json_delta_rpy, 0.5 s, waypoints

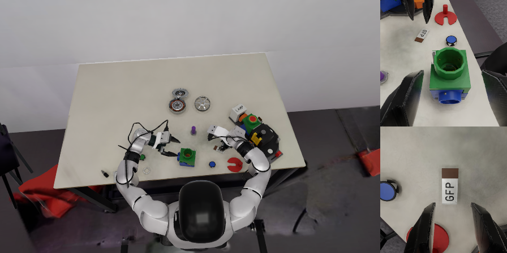R 352 -148 54, 14 22 -97, 86 -52 0, 39. L 312 71 133, -15 -87 -48, -98 18 -2, 59. Camera -100 35 1049, 49 -3 -87, -5 -100 0

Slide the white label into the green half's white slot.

{"right": {"position": {"x": 3.1, "y": 10.7, "z": -44.5}, "rotation": {"roll": -0.1, "pitch": 0.0, "yaw": 0.0}}, "left": {"position": {"x": 0.0, "y": 0.0, "z": 0.1}, "grip": 0.72}}
